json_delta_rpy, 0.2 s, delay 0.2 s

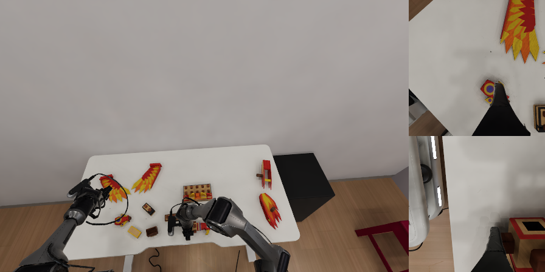R 209 17 17, -1 -1 -100, 100 1 -1, 53. L 287 386 248, 31 31 -90, 73 -69 1, 43. Camera -61 -56 1073, 63 -4 -77, -8 -100 -1

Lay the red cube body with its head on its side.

{"right": {"position": {"x": 1.3, "y": 0.0, "z": -0.7}, "rotation": {"roll": 0.2, "pitch": -0.2, "yaw": 0.1}, "grip": 0.69}, "left": {"grip": 0.44}}
